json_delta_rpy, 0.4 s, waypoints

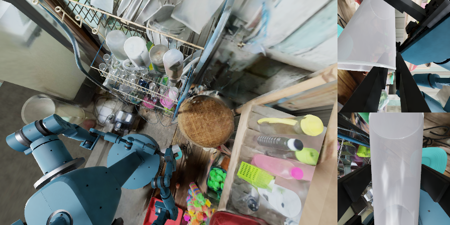R 415 -124 257, 38 28 -88, -27 -88 -40, 71. L 337 -102 277, 49 -87 -2, -1 -3 100, 10. Camera 495 24 1256, 9 12 -99, 80 -60 0

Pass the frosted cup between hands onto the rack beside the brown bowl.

{"right": {"position": {"x": -10.0, "y": -15.0, "z": 42.3}, "rotation": {"roll": 2.5, "pitch": 2.4, "yaw": 4.2}, "grip": 1.00}, "left": {"grip": 0.00}}
